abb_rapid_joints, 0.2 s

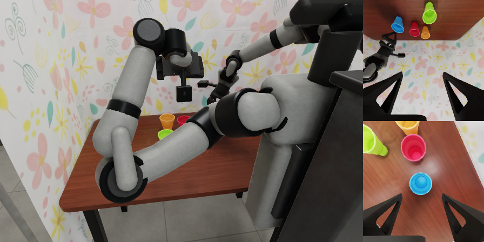R joints -100 3 -106 -68 104 37 -13, 464 64 154, 17 26 -95, 85 -53 0, 89. L joints 36 71 115 -142 22 -69 -89, 275 252 382, 78 1 -63, -1 100 1, 89. Camera -353 330 586, 85 -12 -51, -14 -99 0
T_ROB_R: MoveAbsJ [-99.6,3.0,-106.1,-67.9,103.6,36.8,-12.5], vmax, fine, tool0;
T_ROB_R: g_MoveTo 89.2;
T_ROB_L: MoveAbsJ [35.9,70.5,114.8,-142.1,22.3,-68.9,-88.6], vmax, fine, tool0;
T_ROB_L: g_MoveTo 89.2;

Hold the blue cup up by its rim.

T_ROB_R: MoveAbsJ [-97.4,1.1,-106.2,-66.1,103.5,36.2,-11.0], vmax, fine, tool0;
